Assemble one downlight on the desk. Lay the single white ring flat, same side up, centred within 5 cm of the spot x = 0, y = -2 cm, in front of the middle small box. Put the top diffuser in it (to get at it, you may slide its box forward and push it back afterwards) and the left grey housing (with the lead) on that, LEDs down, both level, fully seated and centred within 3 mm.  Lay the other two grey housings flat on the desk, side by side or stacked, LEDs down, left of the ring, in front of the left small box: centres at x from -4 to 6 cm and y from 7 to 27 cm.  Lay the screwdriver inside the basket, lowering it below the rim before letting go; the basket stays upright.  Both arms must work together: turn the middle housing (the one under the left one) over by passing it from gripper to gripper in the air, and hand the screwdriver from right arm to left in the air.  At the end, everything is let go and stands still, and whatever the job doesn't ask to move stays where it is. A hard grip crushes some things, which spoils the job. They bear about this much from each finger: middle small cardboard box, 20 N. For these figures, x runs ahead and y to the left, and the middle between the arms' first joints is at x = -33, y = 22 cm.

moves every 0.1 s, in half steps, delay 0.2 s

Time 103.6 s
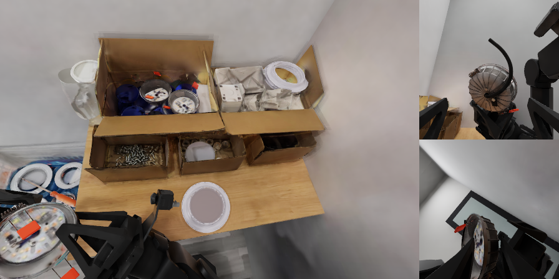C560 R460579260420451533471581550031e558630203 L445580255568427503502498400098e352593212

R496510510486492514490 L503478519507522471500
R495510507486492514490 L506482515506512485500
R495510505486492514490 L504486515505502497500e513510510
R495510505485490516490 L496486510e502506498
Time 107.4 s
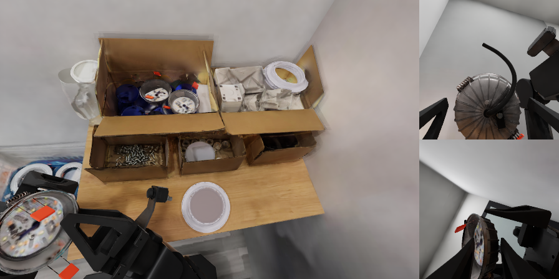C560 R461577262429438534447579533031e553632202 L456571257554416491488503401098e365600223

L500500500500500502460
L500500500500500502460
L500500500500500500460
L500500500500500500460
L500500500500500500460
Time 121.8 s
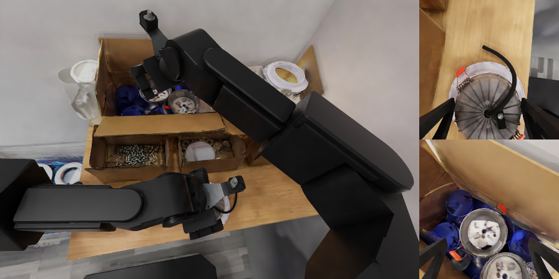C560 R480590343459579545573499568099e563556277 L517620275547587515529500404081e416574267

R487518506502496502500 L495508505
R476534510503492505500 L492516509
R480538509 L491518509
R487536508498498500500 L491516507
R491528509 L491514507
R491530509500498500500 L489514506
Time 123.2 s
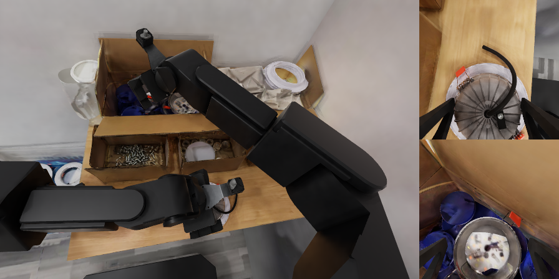C560 R475601346454576545570500572099e560562278 L517622275549586514528500404081e416575267

R496508499 L489508504
R498508500 L489508504
R498508500 L489508504
R498508500 L489508504
R498506500 L489508504
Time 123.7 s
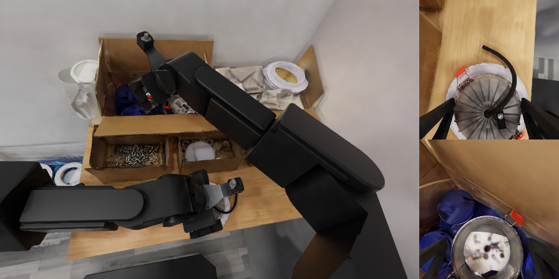C560 R475602345454577545570500572099e560562278 L517622275549586514528500404081e416575267

L493506503
L493504503
L493506503
L494504501
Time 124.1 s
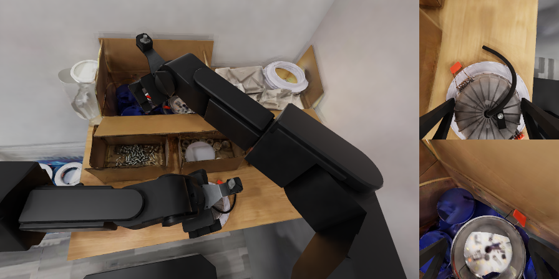C560 R475603345454577545570500572099e560562278 L517623275548586514528500404081e416575266

L493506503
L493506503496498501490
L493506503
L493506505
L493506505
L493506505
L493506505
L493506505
L493506505
L493506505
R500498500502500500460 L495504503498498502514
R500498502502500500460 L498502500500500500514
R501470496500500500460 L498502500500500500513
R505440493500500500460 L504496499
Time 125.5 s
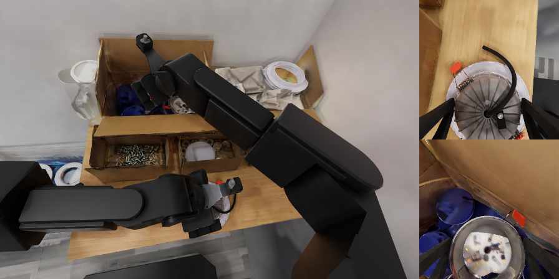C560 R475603346454577545570499572080e560562278 L516624276547587514529500404091e415576266

R503420480497496508460 L509462497
R497406471498492514460 L509432497
R508412461492492523490 L503410492506502491500
R513422445487492528490 L499390492511502483500
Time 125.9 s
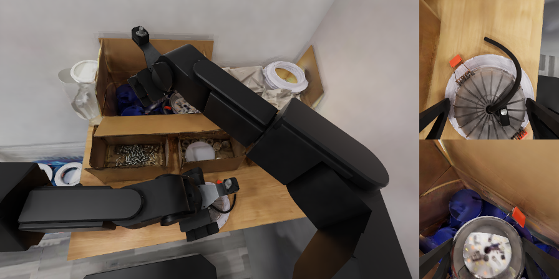C560 R473595341452578540568504574080e562559278 L514625274544589512529499404093e414575266

R513436441487492528490 L479400480514502476500
R508448438486490526490e541526472 L462418472515502470500e424514482
R508468449487492520490e530530476 L463434468512504474500e429522476
R506466452488492522490 L464444460511504471505
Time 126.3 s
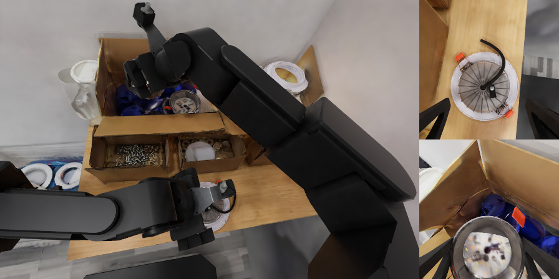C560 R473582331436572528561525576080e568559274 L508613271551584519529504404093e407574265

R510460453488492522490 L465444456515504468505
R512456451490494523490 L453446452513504468500
R509462445488494524490 L446450459514502466500
R506466438486494526490 L445446463516502464500
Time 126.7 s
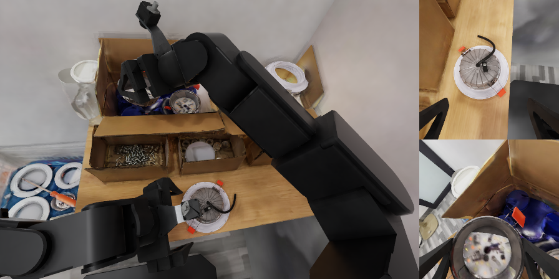C560 R472577322424563516551541576080e572564271 L499609263564573524528506404097e391579258

R508474453491496521490 L458452471513502472500
R505478446488496522490 L456450481517500468500e427524436
R501478433483498530490 L455444489522502461500e418522420
R497490420483500532490e525560457 L436456492518500460500
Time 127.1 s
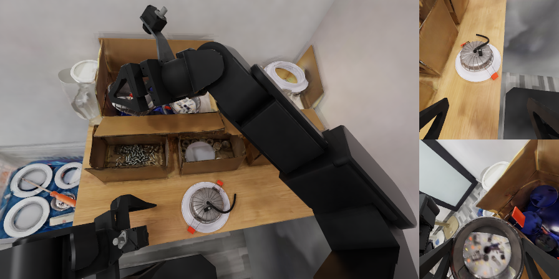C560 R471572312414551507540558571080e575570267 L489605257577557529528511405097e373583246

R495500418483502532490e522568453 L436458508522496461500
R487506417482504534490 L444454511522496463500
R485510419483504530490 L446458508522498465500
R491504440491500519490 L464464512516496476500
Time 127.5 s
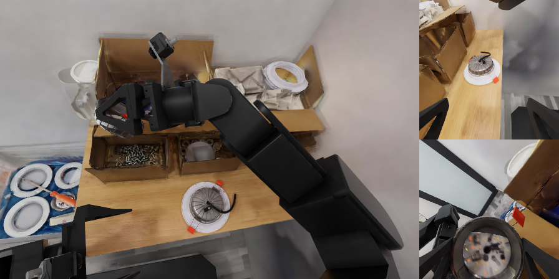C560 R467574299405530504526575561080e578580260 L478601254589531532530513405097e359585231

R491508444491504519490 L461470516515496480500
R485508443488510526490e494572450 L461456514521500469500
R488516435487502520490e492572450 L456472521516494478500
R477518431486502524490 L453478525515492480500e475498451
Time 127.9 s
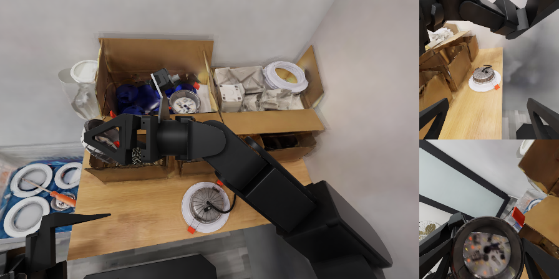C560 R466577290402517508518583552080e579590252 L471597252594510532530516406097e351584220

R478502438489508529490 L457462515521498471500
R485506441490504523490 L461470518518496479500
R480516434486502522490 L454478523517494480500
R480510438487508528490e473570429 L452464519523496469500
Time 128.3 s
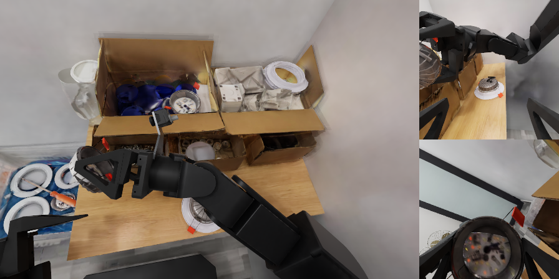C560 R461584278401504510508591541080e576604242 L462596252594495534534518408097e346583211

R480512438488504522490e472564433 L458474520518494479500
R483510443486504522490 L460480522515494484500
R491496458495506521490 L465466517518498479500
R488504451491504521490 L465472517515496482500
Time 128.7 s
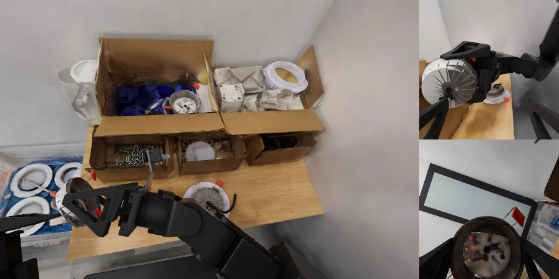C560 R458588270402490517496594533080e572615230 L455593252591475532537521410097e344581206

R487510457489502517490 L469476517514496486500
R492498472494500509490 L481476517511496492500
R498492488 L481476517511496492500
R501488494 L477470515514498486500
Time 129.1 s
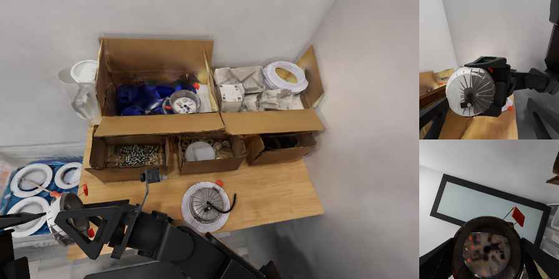C560 R455590264404482520488595528080e570619223 L451593252589466531539521410097e343581204

R501486492 L475474516514496488500
R501486492 L479476517514496490500
R501486492 L479474515512496490500
R501490494 L479474517512496490500
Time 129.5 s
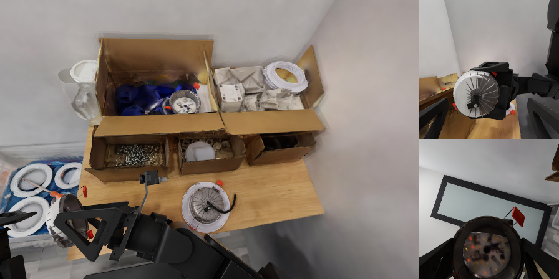C560 R455590264404482520488595527080e569620222 L447591252586458529540522411097e343581203

R500494498 L477474515512496490500
L485476516511496492500
L492478515509496495500
L495476515509498497500
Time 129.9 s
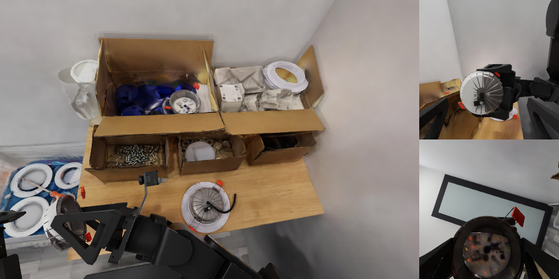C560 R455589263404481520487595528080e569620222 L445591252584453528542522412097e342581202

L496474514509498497500
L495474515509496497500
L495474515509496497500
L498480510507498497500
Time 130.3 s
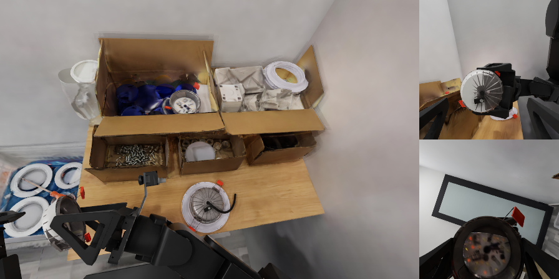C560 R455589263404481520487595528080e569620222 L444591252584453528542523412097e342581202

L499486504
L500490502
L500494502
L500496502
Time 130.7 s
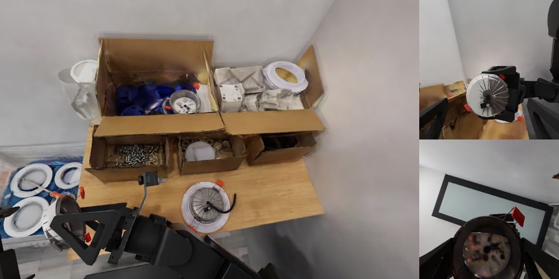C560 R455589263404481520487595528080e569620222 L444589253583452528543524413097e343582202

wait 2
L521498509
L538498516
L537494512
L526494512
L520496515
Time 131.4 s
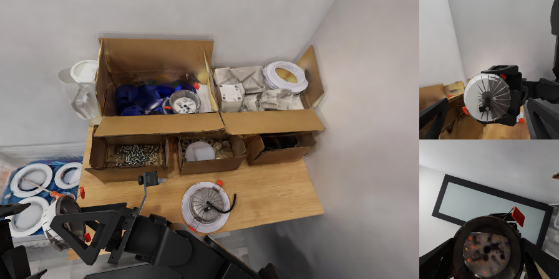C560 R455589263404481520487595528080e569620222 L449589255583451528543523413097e345584205

L522498514
L520498511
L515500510
L512500512
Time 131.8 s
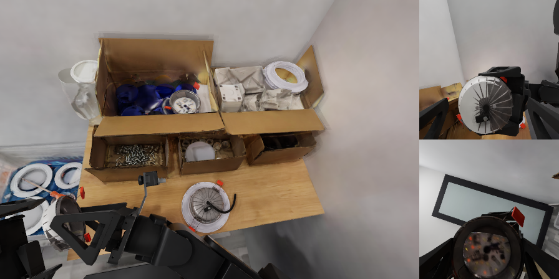C560 R455589263404481520487595528080e569620222 L453588257583451528544524413097e347587208

L515500510
L517500511500500500500
L515500510
L509502508
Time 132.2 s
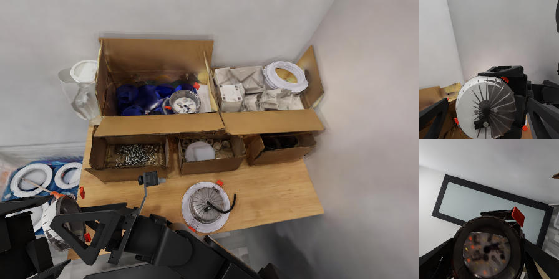C560 R455589263404481520487595528080e569620222 L455588258583451528544524413097e349589209

L503502505
L501502504
hold
hold
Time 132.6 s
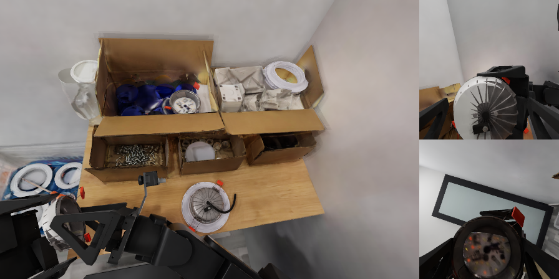C560 R455589263404481520487595528080e569620222 L456588259582451528544524413097e350590210

hold
hold
L502504500
L502504498
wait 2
L500502498500502500460
L500502498500502500460
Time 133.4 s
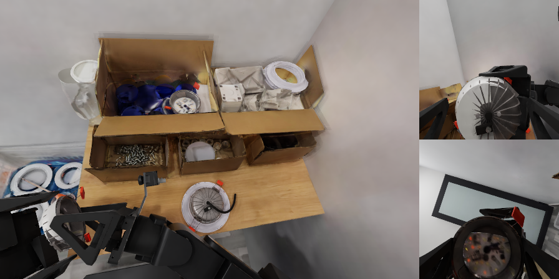C560 R455589263404481520487595528080e569620222 L456588259583451528544525414097e350590211

L500502500500500500460
L500502500500500500460
L500502500500500500460
L500502500500500500460
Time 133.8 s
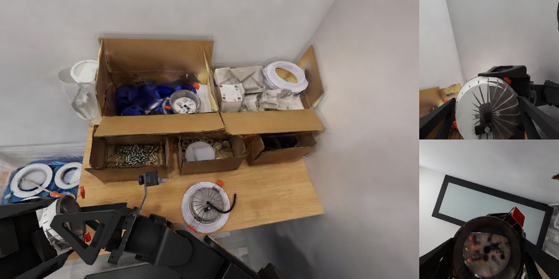C560 R455589263404481520487595528080e569620222 L456588259583451528543525413078e350590211

R500500498500500500521
R500500498500500500521
R500500498500500500519
L503500494
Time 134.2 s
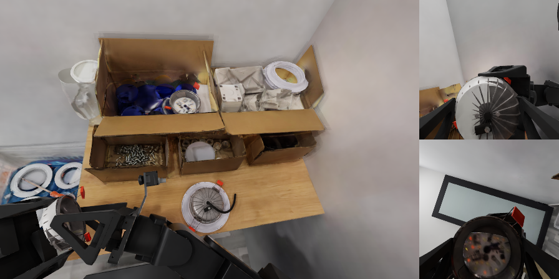C560 R455589263404481520487595528096e569620222 L456588260583451528544525414078e350590211

L503498494
L503498494
L501500496
R526500514
R550500528500500498500
R561500548503508484500
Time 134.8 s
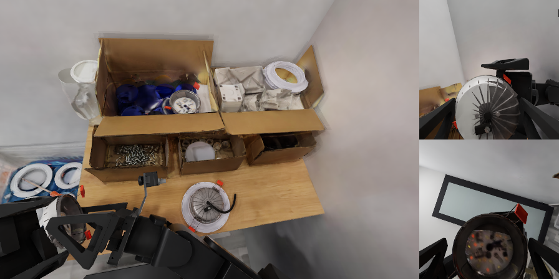C560 R456588262404479519485595528099e571619222 L456588260583451528544525414078e350590211

R557498560507514471500
R544476554509512467500 L506510503488500512490
R537454548513512468500e528450555 L511520508476500524490
R537452546514512466500e521452558 L511514506474500524490
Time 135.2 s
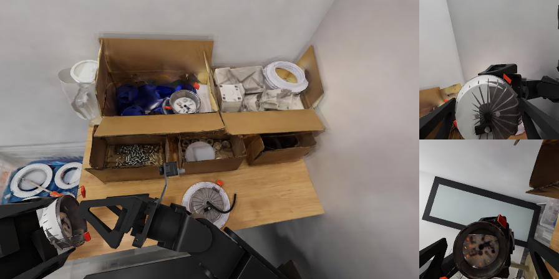C560 R465590271403495524502596527099e577612226 L457590260585456530543523413078e350589211

R535454544514512466500 L510508502476502524490
R535454546514510464500 L512510500474502524490
R537456548514510464500 L510510502476502526490
R535458548514512464500e503440567 L512510502476502526490
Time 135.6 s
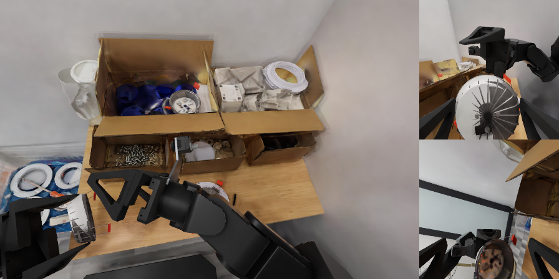C560 R471584280407519533529591530099e580603237 L460595262591481537539513409078e348585213

R533464544510512463500e497438566 L512510502476502524490
R527462545511512467500 L516510501476502524490
R525464545512510465500 L518512503477500527490
R531478549508512461500 L524508502480502525490e514500529
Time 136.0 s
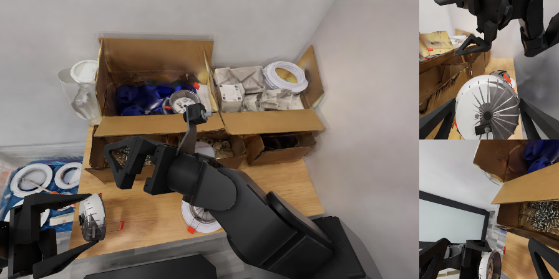C560 R477578289418539542553579530099e580590251 L462601264592509538538503407078e348582216

R533486558509514459500 L531506499480504525490e521506536
R532494566506514461500 L532504505484502526490
R533502572502516460500 L530496513488500526490
R534510576500518460500 L533502507487502528490
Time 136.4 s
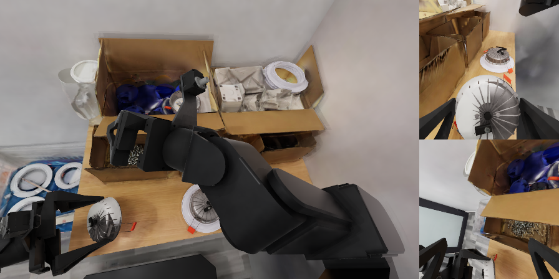C560 R480575297433556548573561531099e578573263 L465607265587536535538497408078e351581223

R530512578502518460500 L538510500487504530490
R528520579500518460500 L538514500487504530490
R520526578498516459500 L540512502489504531490
R512526579500516462500 L538518504486504534490
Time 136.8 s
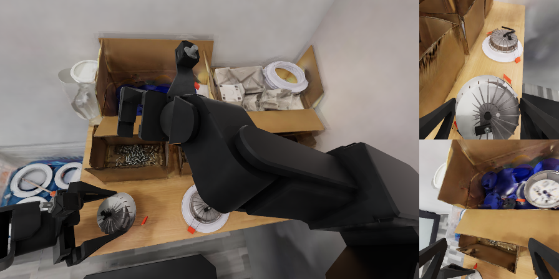C560 R485579309456571554589538524099e573556271 L470610267574559531540497408078e360580235

R510526579500516462500 L540518504486504534490
R514528579498516461500 L537520512489502533490e573496562
R516522577500516464500 L533522511489500531490e570498554
R515510557502514476500 L521516509493498519490
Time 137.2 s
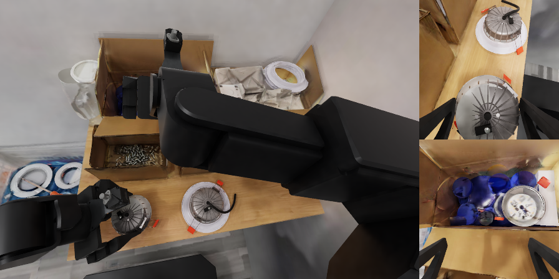C560 R486585322480581555598513516099e564543277 L477614267557579523538500407077e371578247

R514508549501512480500 L513520508498500510490
R515508547501510480500 L503528507499500506490
R512504549503510478500 L499536506497498506490
R509498542503508482500 L504530501497500504490
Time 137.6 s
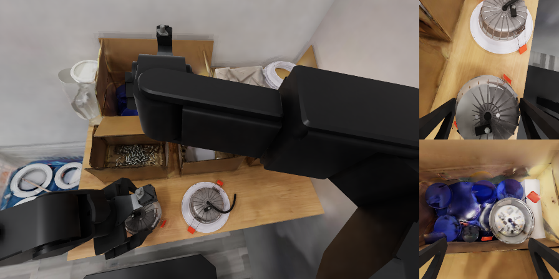C560 R487589330497583555599497511099e554536281 L480618269548585521538500408077e379578253

R509494530504508490500 L506520499
R511490522505506497500e494498501 L505520497
R510490514 L505522497
R509494509 L503526494
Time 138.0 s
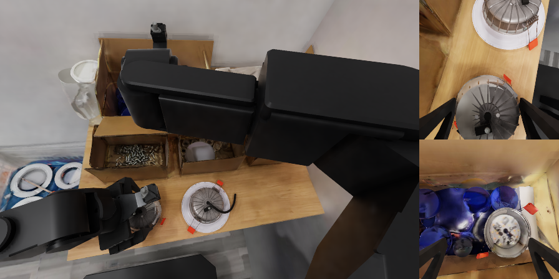C560 R487590334504582556599489509099e549533283 L480621270547586521538502408077e380579253

R509496509 L504528490
R509496509 L504528490
R507496507 L501528492
R505496505 L501522492
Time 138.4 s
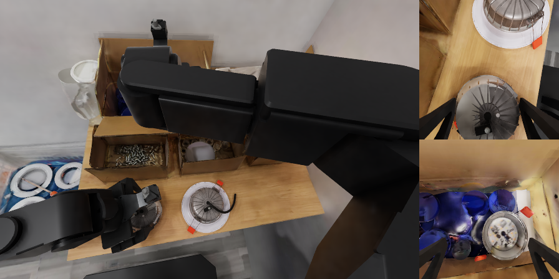C560 R488590335505582557599489508099e549533283 L480624270547586521538502408077e380580253

R504496503 L501516492
R504498503 L501512492
L501512492
L501512492
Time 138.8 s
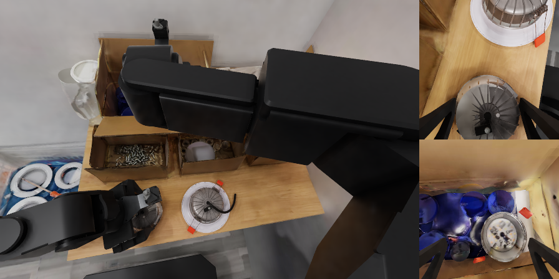C560 R488590335505582557599489507099e549533283 L480625270547586521538502408077e380581253

L501508494
hold
hold
hold
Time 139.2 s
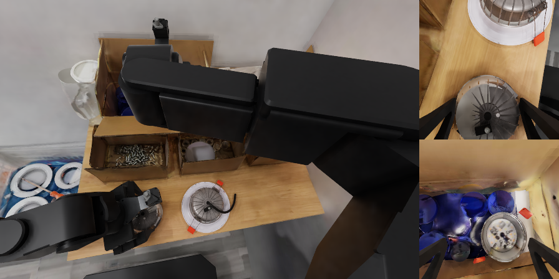C560 R488589335505582557599489507099e549533283 L480626269547586520538501408077e380581252

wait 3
R513522510 L500502498498500500516
R525544520 L500502500498500502516
R534562518 L500502500498498502515
R537566512498506498500 L504494503
R521554505 L504464501
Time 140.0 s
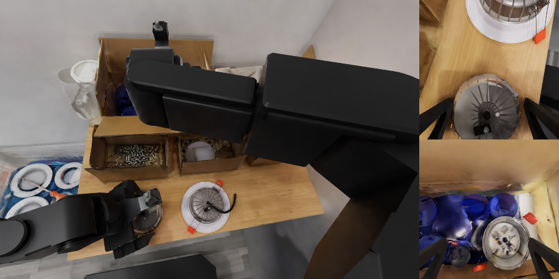C560 R490595337504582557599490508099e550536283 L480628269546587519539500408091e380582252

R512546502 L502436502
R512530502 L495416503508502491500
R512524498 L490400513515502482500
R495522495 L462414508517500472500
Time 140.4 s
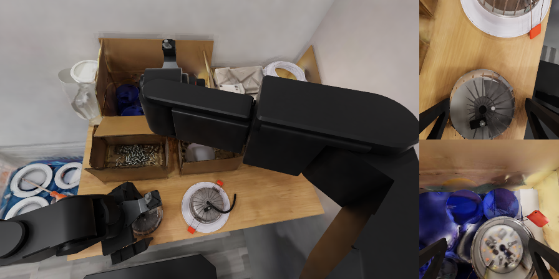C560 R491601339504581558599490508099e551542283 L480624266545588517538498407092e378580251

R474522496 L438428506519498469500
R456522495 L423440500518494466506
R436520492 L431448489516498462506e399506395
R445506487 L435454488514500462505e410506390
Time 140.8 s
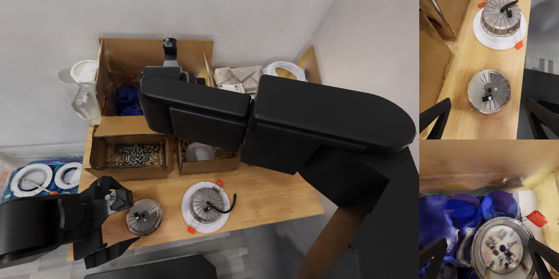C560 R489601340506581558599490504099e548542284 L472611266563574525536501407094e365577242

R459494489 L434454497516496464500
R491470491496496501500 L439456504520494467500
R511450492497492504500 L443460501520496467500
R542440493500484510500e581480476 L453468503517498470500
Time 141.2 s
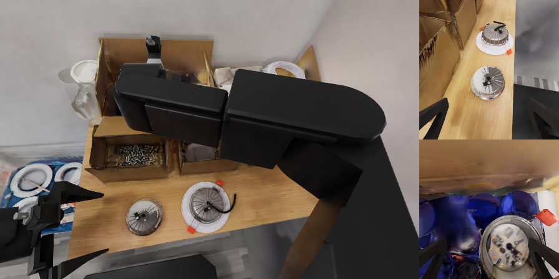C560 R482601339505583555599490506100e545541284 L461605262581552529534499406098e350577224

R571450487498482514500e617494462 L455474513516496474500
R579470486498488514500 L462478520515494480500
R539496482495494507500 L461482518514494478500
R501504482498494502500 L461476516519496471500
